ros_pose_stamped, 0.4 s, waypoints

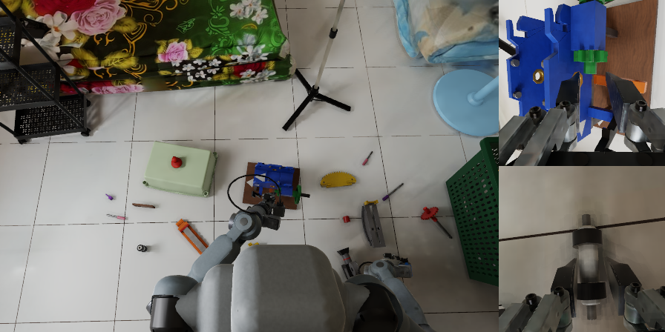R 135 -574 17, 21 -50 -84, -97 -4 -22, 26. L 379 -54 188, 53 -37 -76, -79 9 -60, 23. Camera 59 51 1515, 32 0 -95, 0 -100 0
right_pose: {position: {x: 0.1354, y: -0.5737, z: 0.0174}, orientation: {x: 0.671, y: -0.686, z: 0.262, w: 0.101}}
right_gripper: {position: 0.0261}
left_pose: {position: {x: 0.3793, y: -0.0543, z: 0.1876}, orientation: {x: -0.586, y: 0.733, z: -0.331, w: 0.098}}
left_gripper: {position: 0.0228}

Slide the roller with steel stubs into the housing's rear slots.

right_pose: {position: {x: 0.1372, y: -0.5731, z: 0.0165}, orientation: {x: 0.671, y: -0.686, z: 0.263, w: 0.100}}
right_gripper: {position: 0.0030}
left_pose: {position: {x: 0.3792, y: -0.0544, z: 0.1874}, orientation: {x: -0.586, y: 0.733, z: -0.331, w: 0.098}}
left_gripper: {position: 0.0234}
